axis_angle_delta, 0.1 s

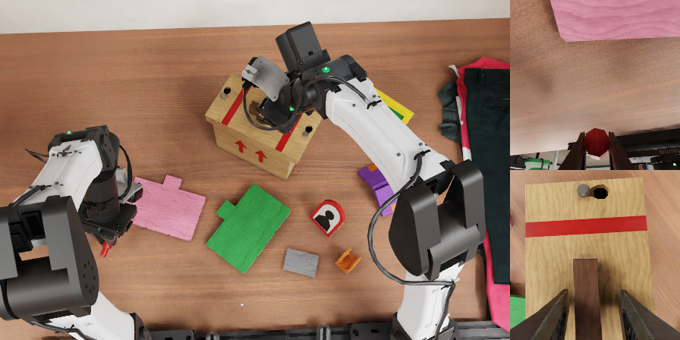R 431 -7 152, 27 42 -87, 83 -56 -2, 40. L 207 313 61, -41 16 -90, -33 -94 -1, 17. Camera 24 31 896, 36 -1 -93, -4 -100 0

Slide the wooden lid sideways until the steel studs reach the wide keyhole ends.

right position: 0.0 0.0 0.0; rotation: 0.80 -0.33 0.50 0.1; gripper: 3.9
left position: -1.2 0.4 -1.2; rotation: 0.30 0.95 -0.01 2.6; gripper: 0.0
